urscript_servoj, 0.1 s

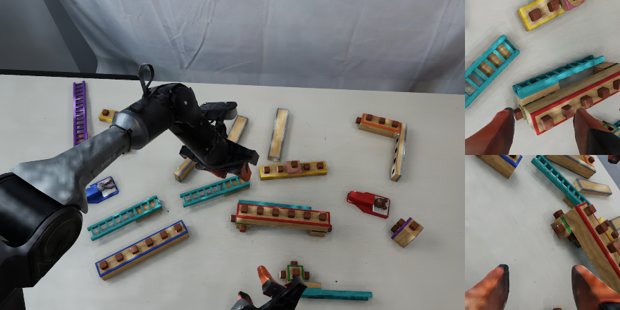R joints 96 99 -24 88 -54 -64, 159 -40 89, 79 31 -53, 59 -57 56, 44. L joints -20 119 -94 -29 61 3, 364 5 139, 0 -45 -89, -32 -85 42, 45. Camera -7 -9 758, 55 3 -83, 5 -100 0
servoj([1.6744, 1.7364, -0.4174, 1.5275, -0.9351, -1.1240]) # right
rq_move(142) # right
servoj([-0.3452, 2.0821, -1.6481, -0.5007, 1.0677, 0.0501]) # left
rq_move(140) # left

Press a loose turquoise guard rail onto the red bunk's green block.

rq_move(138) # right
servoj([-0.3694, 2.1103, -1.7292, -0.3687, 1.0817, 0.2984]) # left
rq_move(138) # left
